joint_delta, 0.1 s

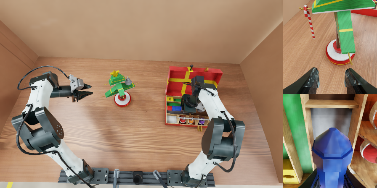R joints -4 112 83 -62 -10 87, 361 -248 72, 1 20 -98, -100 4 0, 27. L joints 24 119 97 -75 63 102, 405 270 194, 33 -82 -47, -94 -34 -6, 26. Camera 54 -19 862, 45 2 -89, 3 -100 -1

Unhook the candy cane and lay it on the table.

R500502504497501500473 L422540480749569262499
